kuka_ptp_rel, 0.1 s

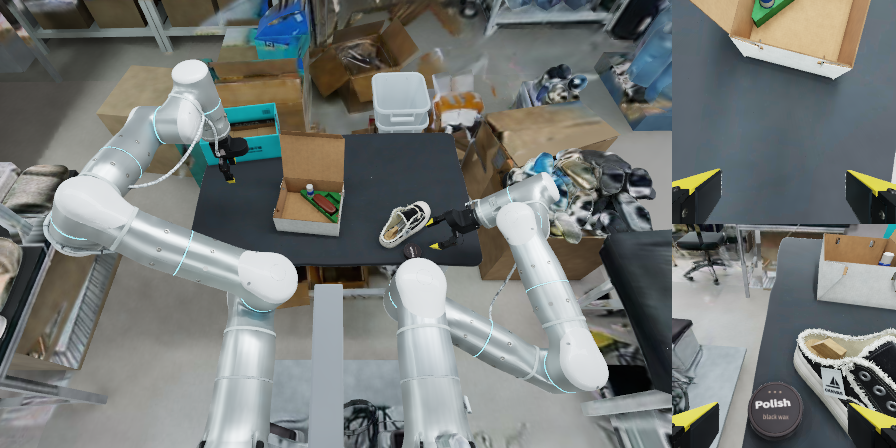R joints 7 120 5 127 -50 2 5, 541 -348 122, 0 72 -70, 100 4 4, 85. L joints 127 86 8 96 54 14 -11, 739 392 270, 0 0 -100, -99 -12 0, 85. Camera -117 -18 1266, 53 2 -85, 0 -100 -2

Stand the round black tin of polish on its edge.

R: PTP_REL {A1 0.25, A2 0.13, A3 -0.10, A4 -0.39, A5 -0.01, A6 -0.23, A7 -0.04}
R: GRIP(85.0)
L: GRIP(85.1)
